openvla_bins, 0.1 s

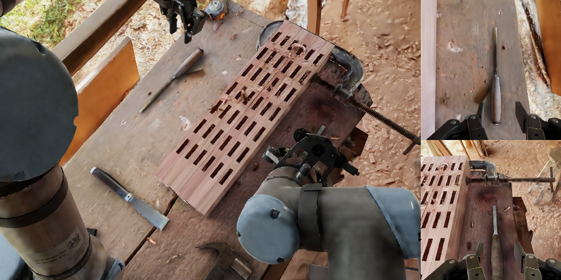R 196 42 621, 42 -21 88, 78 57 -24, 48. L -76 -270 755, -11 52 85, -75 -60 27, 48. Camera 751, -6 -34 -94

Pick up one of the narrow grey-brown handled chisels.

128 128 128 128 128 128 141 128 128 128 128 128 128 141
